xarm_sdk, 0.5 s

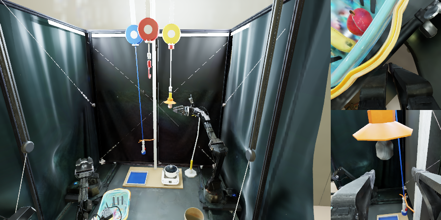R 234 -164 669, 1 99 17, 100 0 -4, 59. L -346 208 72, 42 -34 -84, -67 -74 -3, 0. Camera -999 -168 1026, 96 6 -28, 6 -100 1
right.set_servo_cartesian([234.1, -164.4, 668.6, -13.5, -80.1, -76.9])
right.set_gripper_position(831)
left.set_servo_cartesian([-346.3, 207.6, 71.8, -178.0, -32.6, -43.1])
left.set_gripper_position(0)

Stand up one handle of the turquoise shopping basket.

right.set_servo_cartesian([232.5, -224.0, 655.4, -7.5, -80.0, -83.4])
right.set_gripper_position(849)
left.set_servo_cartesian([-323.0, 205.7, 105.9, -179.5, -32.2, -41.4])
